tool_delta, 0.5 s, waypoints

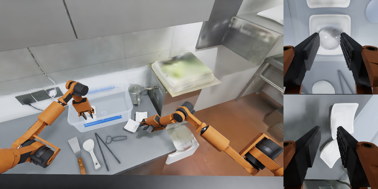R 6 758 439, -47 82 33, -73 -57 37, 25. L -369 785 529, -3 100 8, 96 0 28, 33. Base. Camera 846, 0 73 69, 100 0 0

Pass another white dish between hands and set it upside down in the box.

R501501505500500501501 L500500504500500500529 B500500500
